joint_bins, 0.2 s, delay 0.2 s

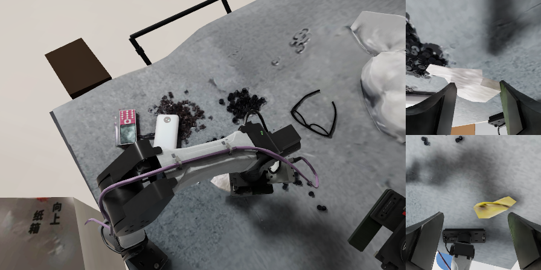R joints -11 86 111 -88 -5 -10, 274 -223 313, 46 -1 -89, 0 -100 1, 87. L joints -25 103 76 -60 1 24, 285 60 81, 5 -5 -100, -75 -67 0, 56. Camera 69 -4 814, 34 26 -90, 62 -79 0

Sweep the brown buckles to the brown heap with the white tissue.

128 128 128 128 128 128 255 121 133 128 133 128 121 146
